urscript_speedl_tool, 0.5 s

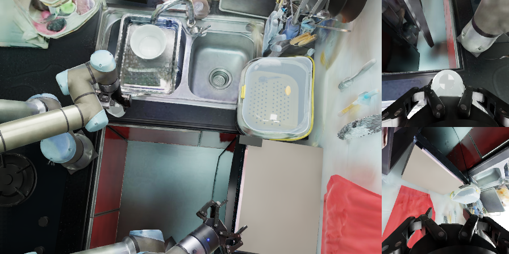R 130 1063 -68, 69 54 48, -57 1 82, 87. L -306 1388 332, -5 96 -28, -98 0 17, 73. Camera 1660, 0 98 18, 100 0 0

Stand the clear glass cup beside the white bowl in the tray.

speedl(in_tool([0.000, 0.000, 0.000, 0.00, 0.00, 0.00]), a=5) # right
rq_move(0) # right
speedl(in_tool([-0.010, -0.007, -0.006, 0.01, 0.00, -0.03]), a=5) # left
rq_move(160) # left
